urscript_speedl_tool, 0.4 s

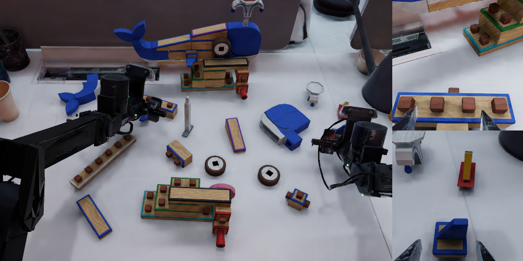R 382 675 551, 16 49 85, 98 -1 -19, 45. L -119 643 646, 32 48 81, 93 0 -37, 54. Camera 707, 1 77 64, 100 -1 0

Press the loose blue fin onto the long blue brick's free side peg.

speedl(in_tool([-0.001, -0.001, 0.035, 0.00, 0.00, 0.00]), a=5) # right
rq_move(123) # right
speedl(in_tool([0.001, -0.001, 0.033, 0.00, 0.00, 0.00]), a=5) # left
rq_move(102) # left
